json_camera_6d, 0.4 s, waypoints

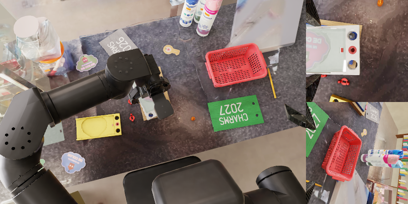R 461 -26 770, -48 -50 72, 81 -57 14, 95. L -12 -18 873, 0 26 96, -92 39 -11, 88. Camera 931, 0 -26 -97
{"right": {"position": [0.461, -0.026, 0.770], "rotation": [-0.340, -0.650, -0.680, 0.808, -0.572, 0.142], "gripper": 0.095}, "left": {"position": [-0.012, -0.018, 0.873], "rotation": [0.401, 0.884, -0.239, -0.916, 0.386, -0.108], "gripper": 0.088}}

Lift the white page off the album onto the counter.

{"right": {"position": [0.461, -0.026, 0.770], "rotation": [-0.340, -0.650, -0.680, 0.808, -0.572, 0.142], "gripper": 0.095}, "left": {"position": [-0.060, 0.062, 0.835], "rotation": [0.823, 0.549, -0.146, -0.569, 0.795, -0.212], "gripper": 0.070}}
